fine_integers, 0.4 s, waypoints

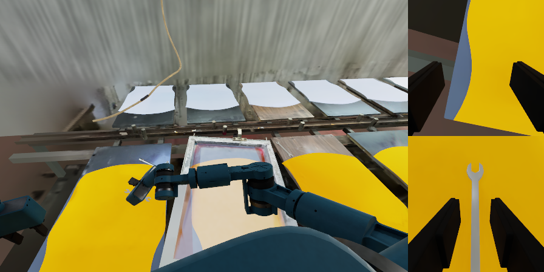R 561 113 24, 40 47 -79, 76 -65 0, 26. L 452 414 106, 0 0 -100, 2 -100 0, 58. Base. Head -20 40. Camera 54 -19 698, 72 -26 -64, -34 -94 0
56149,11279,2360,-24846,-11500,-8628,2592,45228,41389,10628,31410,255,19,5783,0,0,0,-3481,6954

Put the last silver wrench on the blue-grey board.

56010,11316,3740,-24848,-11504,-8616,2536,45218,41417,10624,31414,271,13,5818,0,0,1,-3478,6952
